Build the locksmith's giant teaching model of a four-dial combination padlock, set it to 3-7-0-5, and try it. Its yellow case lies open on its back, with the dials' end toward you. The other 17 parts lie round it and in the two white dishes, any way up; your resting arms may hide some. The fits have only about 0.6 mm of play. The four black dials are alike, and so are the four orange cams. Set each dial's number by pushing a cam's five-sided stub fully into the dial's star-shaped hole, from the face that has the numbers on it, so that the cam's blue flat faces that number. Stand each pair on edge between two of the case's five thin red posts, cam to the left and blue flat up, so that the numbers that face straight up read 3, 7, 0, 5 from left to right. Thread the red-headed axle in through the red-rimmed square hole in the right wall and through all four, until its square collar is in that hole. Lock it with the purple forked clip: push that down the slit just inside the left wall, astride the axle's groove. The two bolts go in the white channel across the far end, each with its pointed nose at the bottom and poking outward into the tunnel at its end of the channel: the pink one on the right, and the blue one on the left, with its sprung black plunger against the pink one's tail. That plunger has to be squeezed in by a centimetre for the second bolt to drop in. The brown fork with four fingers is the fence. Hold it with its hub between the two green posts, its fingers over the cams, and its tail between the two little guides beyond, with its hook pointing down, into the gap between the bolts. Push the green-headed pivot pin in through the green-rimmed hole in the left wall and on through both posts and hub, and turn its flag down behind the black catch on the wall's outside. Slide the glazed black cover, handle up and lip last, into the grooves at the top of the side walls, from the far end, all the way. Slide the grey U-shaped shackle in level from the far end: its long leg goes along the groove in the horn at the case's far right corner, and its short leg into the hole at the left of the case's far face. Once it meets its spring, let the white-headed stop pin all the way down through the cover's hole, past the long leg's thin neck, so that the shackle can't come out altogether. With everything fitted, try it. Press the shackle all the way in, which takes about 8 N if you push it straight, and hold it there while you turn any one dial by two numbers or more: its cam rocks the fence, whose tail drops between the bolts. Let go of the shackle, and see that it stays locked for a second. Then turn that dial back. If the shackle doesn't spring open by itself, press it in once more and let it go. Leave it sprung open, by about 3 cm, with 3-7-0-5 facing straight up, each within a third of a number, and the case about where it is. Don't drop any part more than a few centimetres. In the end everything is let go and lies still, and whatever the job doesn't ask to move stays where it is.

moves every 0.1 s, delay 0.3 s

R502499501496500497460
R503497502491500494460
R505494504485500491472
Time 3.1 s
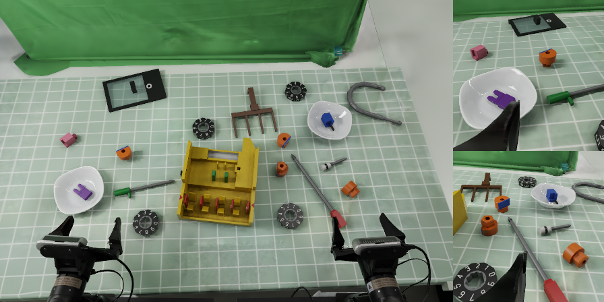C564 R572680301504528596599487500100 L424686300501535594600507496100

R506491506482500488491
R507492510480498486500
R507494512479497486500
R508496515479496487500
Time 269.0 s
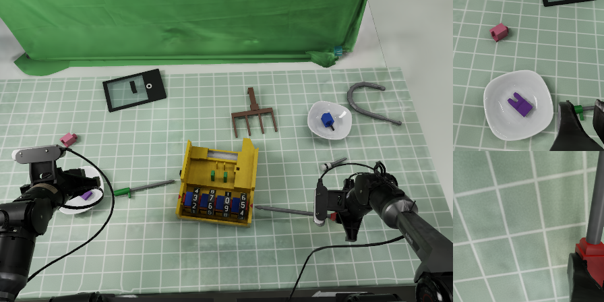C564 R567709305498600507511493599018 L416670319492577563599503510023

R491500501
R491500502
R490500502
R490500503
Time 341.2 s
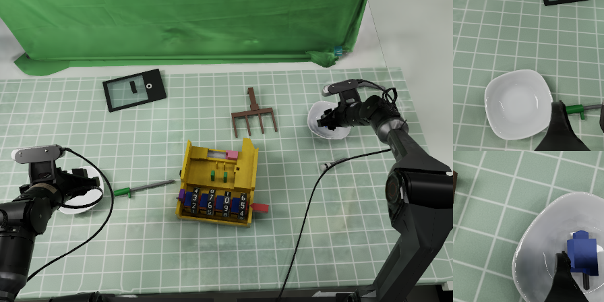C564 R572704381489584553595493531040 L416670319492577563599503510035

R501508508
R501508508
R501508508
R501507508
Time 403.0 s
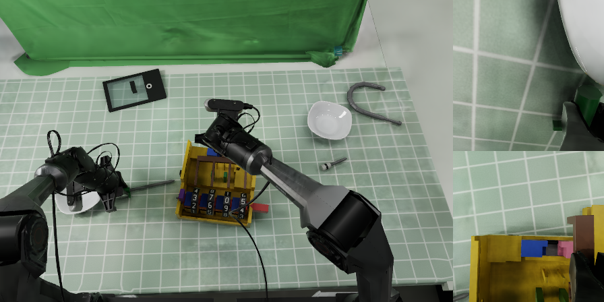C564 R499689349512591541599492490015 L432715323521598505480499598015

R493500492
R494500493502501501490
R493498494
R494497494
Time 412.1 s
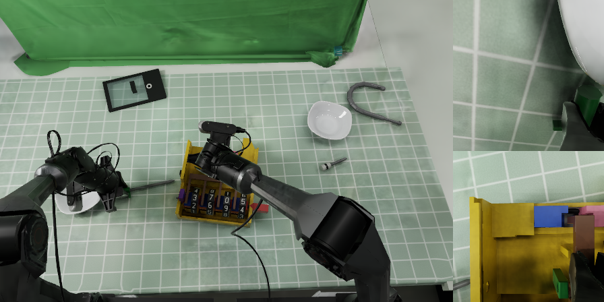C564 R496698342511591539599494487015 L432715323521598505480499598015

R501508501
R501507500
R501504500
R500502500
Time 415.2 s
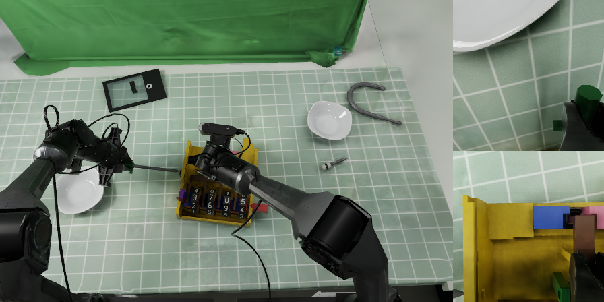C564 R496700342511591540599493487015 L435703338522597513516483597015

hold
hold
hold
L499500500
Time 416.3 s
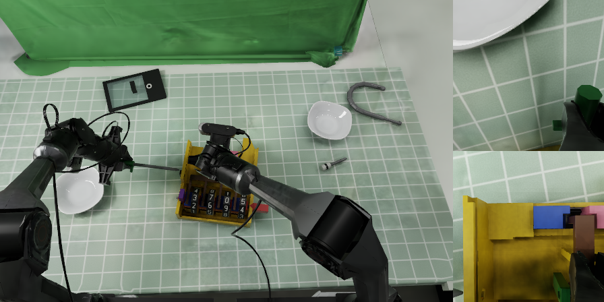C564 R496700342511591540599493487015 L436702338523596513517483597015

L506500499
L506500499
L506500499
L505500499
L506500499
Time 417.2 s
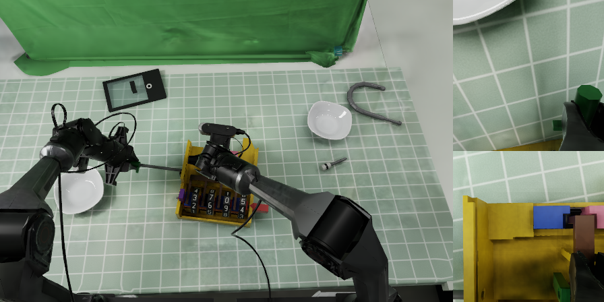C564 R496700342511591540599493487015 L440702338523596512517484597015

L509500498
L508500498
L508500498
L507500498
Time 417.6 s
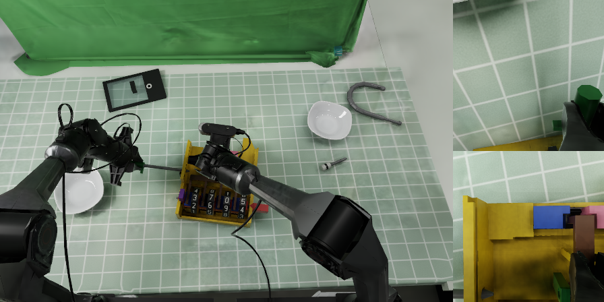C564 R496700342511591540599493487015 L443702337524596512517484597015

L507500498
L506500498
L506499498
L506500498
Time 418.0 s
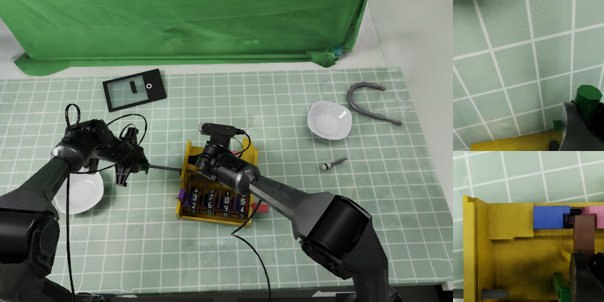C564 R496700342511591540599493487015 L447702337524596511517484597015

L506500498
L507500498
L507500499
L507500499
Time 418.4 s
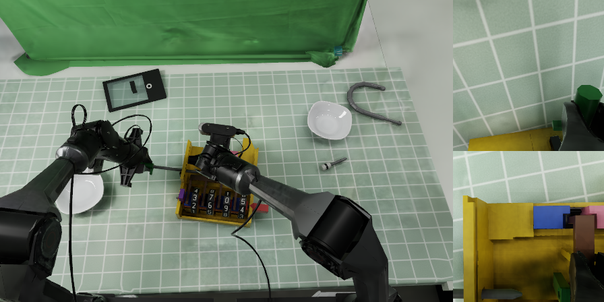C564 R496700342511591540599493487015 L449702336524596511517484597015

L506499499
L506499499
L506499499
L507499500
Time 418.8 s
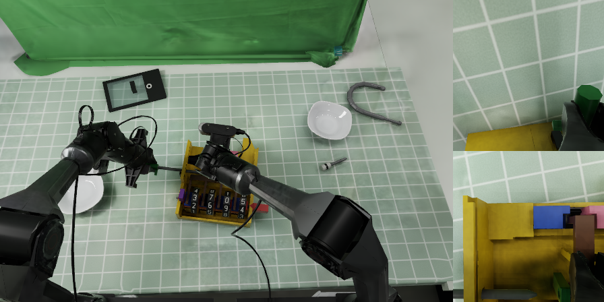C564 R496700342511591540599493487015 L453702336524597511517485597015

L506499500
L506499500
L506499500
L506499500
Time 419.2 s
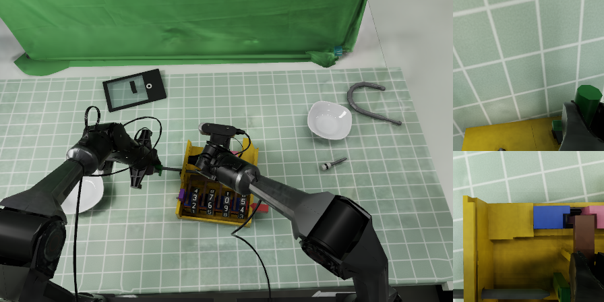C564 R496700342511591540599493487015 L455702335524597511516485597015

L506499500
L506499500
L506499500
L506500500
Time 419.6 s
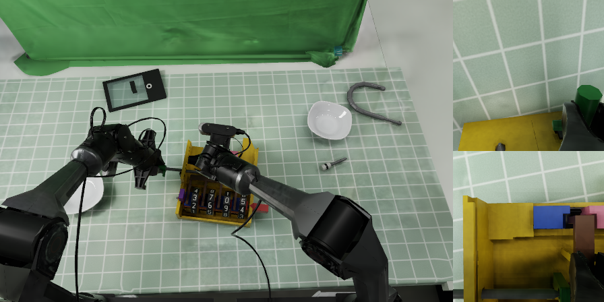C564 R496700342511591540599493487015 L458702335524597511516485597015

L507500500
L505500500
hold
hold
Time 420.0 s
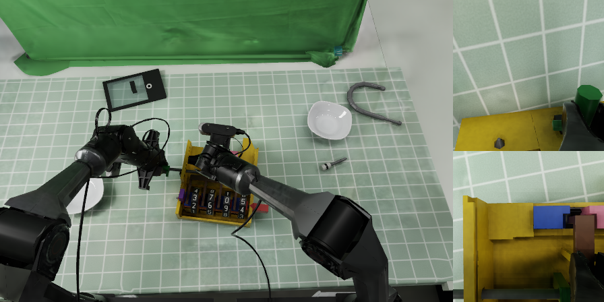C564 R496700342511591540599493487015 L460702335523597512516484597015

hold
hold
R500500500500500501514
R500500500500500501511
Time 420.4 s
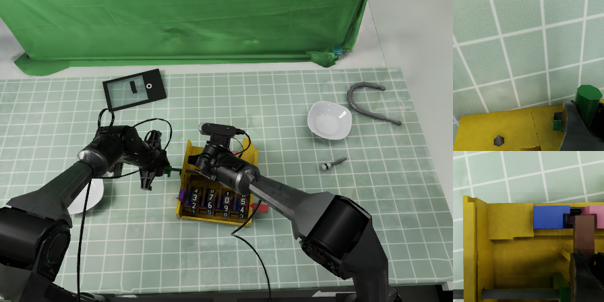C564 R496700342511591540599493487015 L461702335523597512516484597015

R500500500500500501509
R502500499
R502500499
R502500499
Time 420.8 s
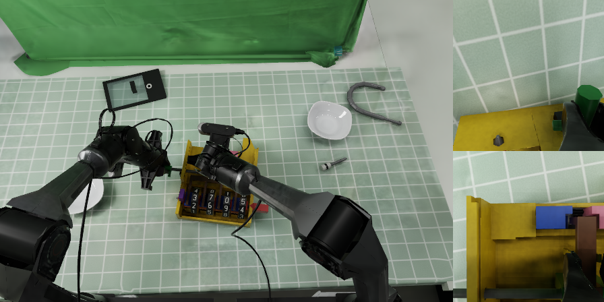C564 R495700343511591540599494487025 L461702335523597512517484597015

R502498498 L502500500501500499490
R502495497 L505500499
R502493496 L507500499
R501490495 L509500499
R501487495 L512500498
R500484494 L514500498
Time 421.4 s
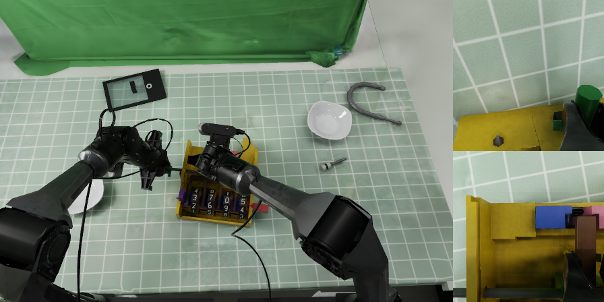C564 R496700342510591540599494487025 L461702335523597513517483597015

R499483494 L514500498
R498483494 L511500499
R497483493 L510500499
R496482493 L510500499
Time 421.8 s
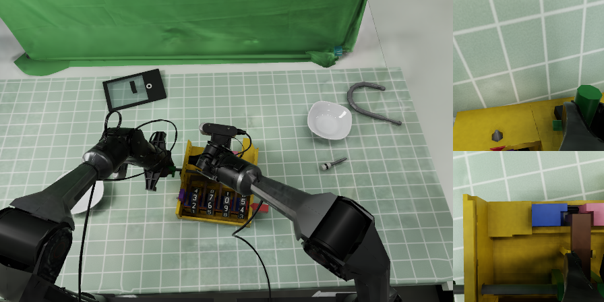C564 R497698342511591539599494486025 L464702334523596514517482597015

R495481493 L510500499
R495481494 L510500499
R495480495 L510500499
R495480495 L508500499
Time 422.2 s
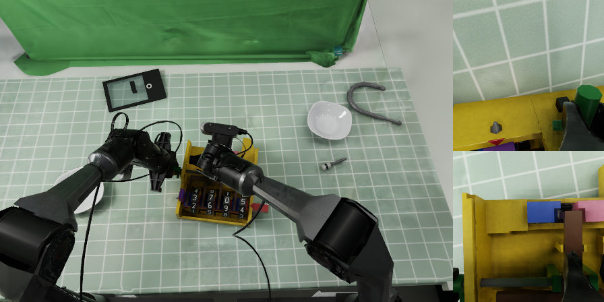C564 R497697340512591539599493486025 L467702334523596514516482597015

R494483496 L505500500
R494485497 L505500499
R494487498 L505500499
R495487499 L505500499
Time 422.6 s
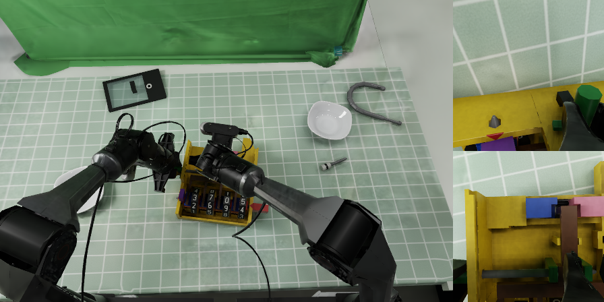C564 R497694339512591539599493485025 L468702334522596514516482597015

R495487499 L505500499
R495487499 L505500500
R495490499 L505500500
R497494499 L505500500
R499498499 L505500499
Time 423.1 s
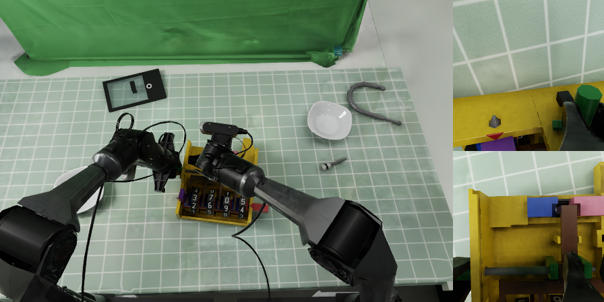C564 R496692339511591539599494486025 L468702334522596514516482597015

L505500499
L505500500
L505500500
L505500499
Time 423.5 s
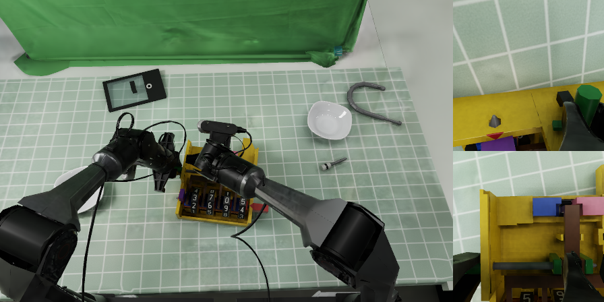C564 R496691339510591540599495486025 L468702334522597514516482597015

L503500500501500499490
L502500500503500499490
L502500500507500498490
L501500501511500498490
L501500501515500497490
L501500501517500497490
L501499501518500497490
L501499501517499497490
L501499501515499498490
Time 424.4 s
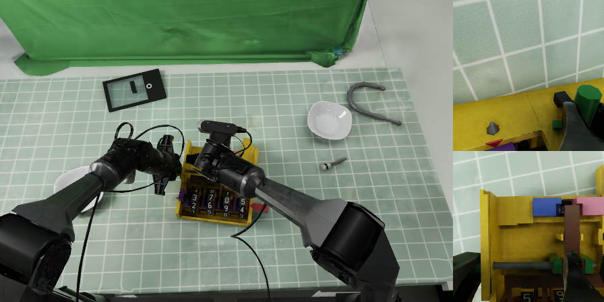C564 R496691339510591540599495486025 L468702334524593527516468593015

L501499500513500498490
L501499500509500498490
L501500500505500498490
hold
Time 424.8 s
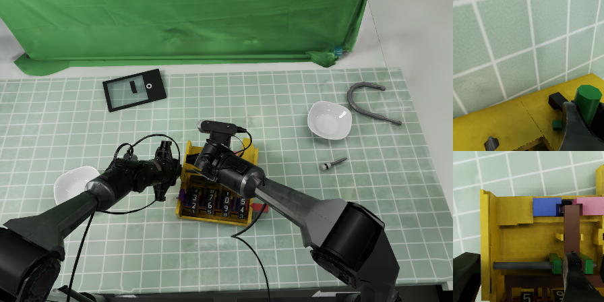C564 R496691339510591540599495486025 L468702334526587543515453587015

hold
hold
hold
L499499500500499500490
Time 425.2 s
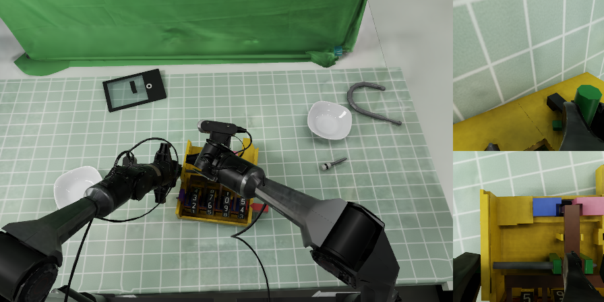C564 R496691339510591540599495486025 L469703335527585545515450585015

L497499501
L497500501500499500514
L498500501500500500512
L498500501500500500509
L497499501
L497500501
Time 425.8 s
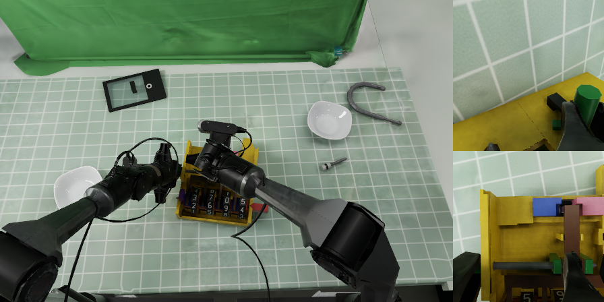C564 R496691339510591540599495486025 L469703335527585546515450585022

L496500501
L496500501496500498500
L496501501492500495500
L497501500487502492500
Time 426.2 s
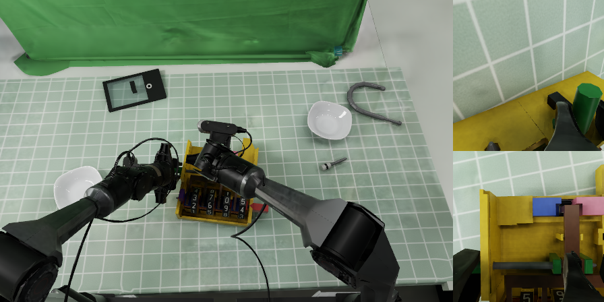C564 R496691339510591540599495486025 L469703334527585545515450585027

L499502498484503490500
L500502496482504489500
L500502496481504488500
L500502496481504488500
